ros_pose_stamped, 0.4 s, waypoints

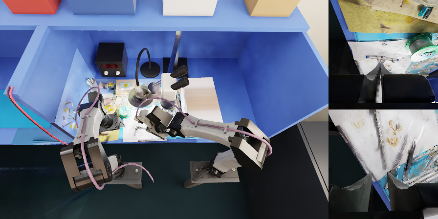R 177 35 53, 29 39 -87, 90 -41 11, 30. L 206 221 57, 12 -15 -98, 99 13 10, 0. Camera -117 33 852, 46 -3 -89, -2 -100 2
right_pose: {position: {x: 0.1765, y: 0.0351, z: 0.0529}, orientation: {x: -0.807, y: -0.535, z: -0.235, w: 0.087}}
right_gripper: {position: 0.0298}
left_pose: {position: {x: 0.2057, y: 0.2209, z: 0.0568}, orientation: {x: 0.658, y: 0.747, z: -0.018, w: 0.095}}
left_gripper: {position: 0.0000}

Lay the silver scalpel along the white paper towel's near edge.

right_pose: {position: {x: 0.1914, y: -0.0047, z: 0.0385}, orientation: {x: -0.847, y: -0.451, z: -0.266, w: 0.093}}
right_gripper: {position: 0.0301}
left_pose: {position: {x: 0.2115, y: 0.2629, z: 0.1367}, orientation: {x: 0.836, y: 0.524, z: 0.157, w: 0.052}}
left_gripper: {position: 0.0300}
